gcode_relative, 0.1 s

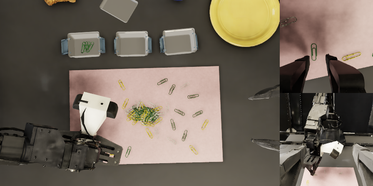R -3 -182 323, -2 100 8, 100 1 2, 62. L -71 123 26, -1 -1 -100, -24 -97 1, 21. Camera 3 -3 862, 7 2 -100, 0 -100 -2

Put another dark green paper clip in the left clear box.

T2 G91 G1 X0.0 Y0.0 Z-0.4 A0.0 B0.0 C0.0 S21.9
